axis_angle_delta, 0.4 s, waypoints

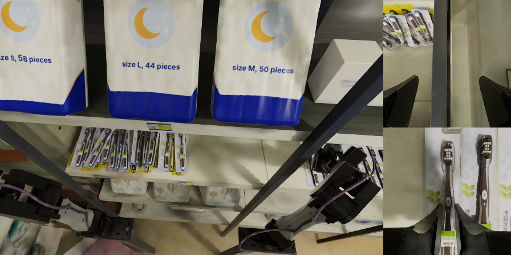R 333 -552 24, 73 -1 -69, -2 -100 0, 17. L 108 590 213, 49 0 -87, 0 100 0, 87. Camera -110 -17 912, 55 3 -84, 7 -100 2

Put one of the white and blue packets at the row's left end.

right position: 0.2 0.1 0.1; rotation: -0.64 -0.66 0.38 0.6; gripper: 0.3
left position: 0.0 0.0 0.0
